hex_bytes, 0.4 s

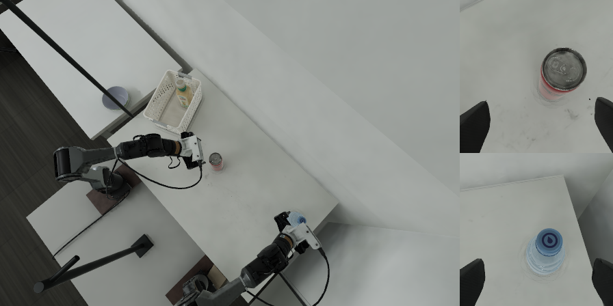R 238 873 -52, 52 78 36, 55 2 -84, 88. L -123 881 230, 56 82 12, 21 0 -98, 88. Camera 1079, 0 97 25, 100 0 0

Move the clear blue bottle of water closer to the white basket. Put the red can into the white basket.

8027FD8088077F57EB00080289089F7EB7F283C000
